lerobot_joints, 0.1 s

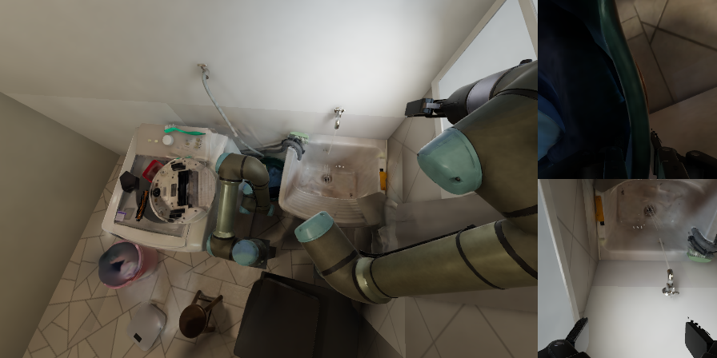R joints 40 -93 30 -50 -67 -42, 405 -324 939, 53 -1 -85, 3 100 1, 87. L joints 84 -27 134 -207 -88 -67, 415 313 -77, 16 2 -99, -87 47 -13, 25. Camera 51 -45 1375, 32 19 -93, 15 -98 -15
{"right_j1.pos": 40.4, "right_j2.pos": -92.7, "right_j3.pos": 30.1, "right_j4.pos": -50.4, "right_j5.pos": -67.4, "right_j6.pos": -42.4, "right_grip.pos": 100, "left_j1.pos": 84.4, "left_j2.pos": -26.6, "left_j3.pos": 133.6, "left_j4.pos": -206.6, "left_j5.pos": -88.3, "left_j6.pos": -66.6, "left_grip.pos": 28}

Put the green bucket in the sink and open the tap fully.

{"right_j1.pos": 40.4, "right_j2.pos": -92.7, "right_j3.pos": 30.1, "right_j4.pos": -50.4, "right_j5.pos": -67.4, "right_j6.pos": -42.4, "right_grip.pos": 100, "left_j1.pos": 84.4, "left_j2.pos": -26.1, "left_j3.pos": 133.2, "left_j4.pos": -206.8, "left_j5.pos": -88.4, "left_j6.pos": -66.5, "left_grip.pos": 28}
